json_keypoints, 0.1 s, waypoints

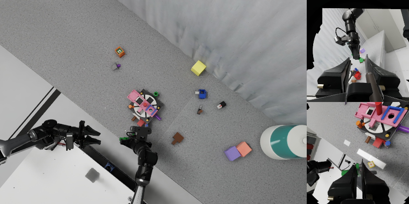R 270 -56 138, 16 55 -82, 47 -77 -42, 8. L 167 62 166, 43 -90 12, -67 -40 -63, 34. Camera 274 -165 1503, 13 9 -99, 61 -79 1
{"right": {"points": [251.0, -121.6, 237.0, 263.6, -45.4, 144.1, 276.7, -66.7, 132.5]}, "left": {"points": [115.6, 169.4, 152.2, 148.9, 51.0, 149.1, 185.1, 72.7, 183.3]}}

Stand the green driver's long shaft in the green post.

{"right": {"points": [224.6, -104.2, 233.7, 232.3, 0.6, 174.8, 246.2, -8.6, 163.8]}, "left": {"points": [126.6, 161.4, 144.7, 160.8, 43.3, 144.7, 197.9, 66.0, 175.4]}}
